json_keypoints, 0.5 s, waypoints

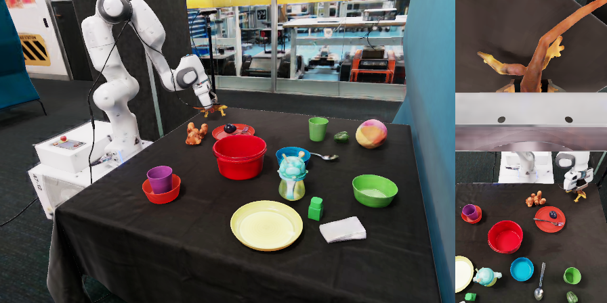R 268 333 43, 28 15 -95, -47 88 0, 27. Camera 992 -922 541, -41 79 -46, 90 43 -6
{"arm": {"points": [233.9, 314.9, 156.1, 279.1, 312.3, 42.5, 256.9, 353.8, 42.5]}}

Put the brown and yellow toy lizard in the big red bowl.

{"arm": {"points": [281.5, 274.8, 229.2, 309.9, 278.6, 112.3, 300.2, 296.5, 112.3]}}
